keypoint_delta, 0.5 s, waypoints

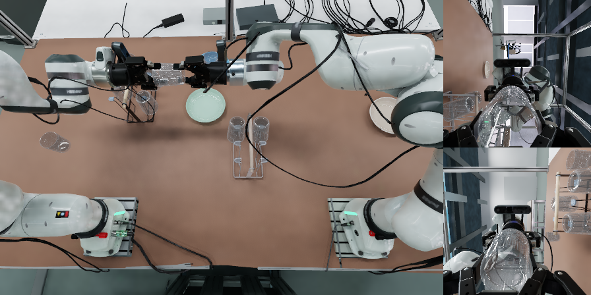R -168 591 473, -100 0 1, 0 100 -1, 68. L -216 591 471, 100 0 0, 0 -100 1, 79. Camera 936, -2 95 32, 100 2 0

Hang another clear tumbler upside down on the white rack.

R510497497498544500501465501 L493498501499489499499509498
